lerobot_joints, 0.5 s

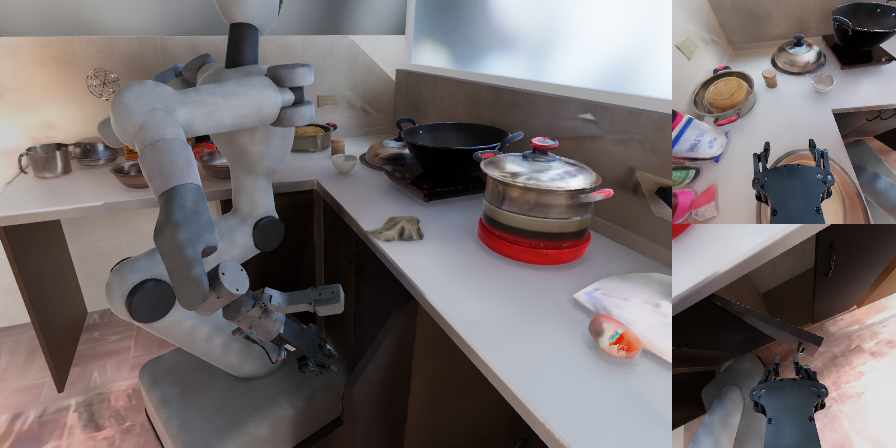R joints -87 1 47 -83 60 -1 51, -155 -541 -47, 64 -25 -73, -59 -77 -25, 25. L joints 60 34 -79 -125 -39 41 -61, 254 445 191, 76 -26 -60, -34 -94 -2, 70. Camera -516 -1011 501, 57 71 -42, 78 -63 0
{"right_j1.pos": -87.3, "right_j2.pos": 1.1, "right_j3.pos": 47.2, "right_j4.pos": -82.8, "right_j5.pos": 59.6, "right_j6.pos": -1.2, "right_j7.pos": 50.7, "right_grip.pos": 35, "left_j1.pos": 60.3, "left_j2.pos": 34.3, "left_j3.pos": -79.2, "left_j4.pos": -125.0, "left_j5.pos": -39.4, "left_j6.pos": 41.4, "left_j7.pos": -60.6, "left_grip.pos": 100}

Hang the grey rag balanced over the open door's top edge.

{"right_j1.pos": -86.9, "right_j2.pos": 1.3, "right_j3.pos": 49.9, "right_j4.pos": -81.0, "right_j5.pos": 59.1, "right_j6.pos": 0.2, "right_j7.pos": 55.6, "right_grip.pos": 36, "left_j1.pos": 60.3, "left_j2.pos": 34.3, "left_j3.pos": -79.2, "left_j4.pos": -125.0, "left_j5.pos": -39.4, "left_j6.pos": 41.4, "left_j7.pos": -60.6, "left_grip.pos": 100}
